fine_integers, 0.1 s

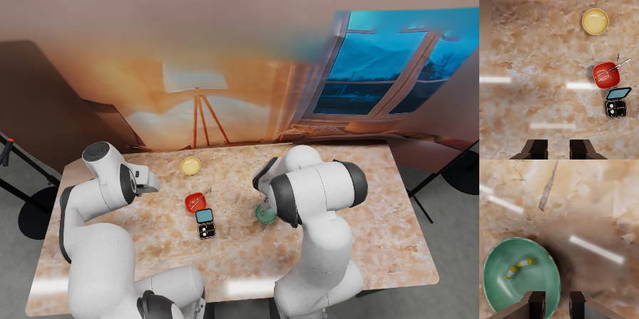R 364 -182 47, -11 24 -96, 39 -88 -27, 19. L 323 341 324, 2 -2 -100, 2 -100 2, 16. Camera -99 -12 1235, 51 -1 -86, -5 -100 -2
36391,-18203,4748,-28122,-5927,891,1864,32311,34124,32442,31253,282,242,1630

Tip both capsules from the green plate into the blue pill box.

36405,-18026,4299,-28117,-5925,879,1920,32197,34106,32516,31246,287,217,1756
